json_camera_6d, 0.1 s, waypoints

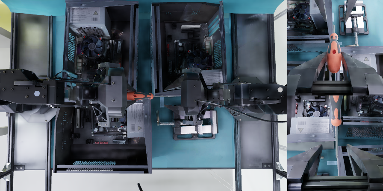R 77 6 541, -71 4 70, -1 -100 5, 42. L -30 1 492, 69 3 72, 1 100 -5, 22. Camera 830, 2 -5 -100
{"right": {"position": [0.077, 0.006, 0.541], "rotation": [-0.702, -0.031, -0.711, -0.006, -0.999, 0.050], "gripper": 0.042}, "left": {"position": [-0.030, 0.001, 0.492], "rotation": [0.723, -0.037, -0.689, 0.008, 0.999, -0.045], "gripper": 0.022}}

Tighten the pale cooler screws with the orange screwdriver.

{"right": {"position": [0.077, 0.004, 0.535], "rotation": [-0.696, -0.032, -0.718, -0.011, -0.998, 0.055], "gripper": 0.042}, "left": {"position": [-0.030, 0.001, 0.490], "rotation": [0.726, -0.034, -0.687, 0.003, 0.999, -0.047], "gripper": 0.000}}
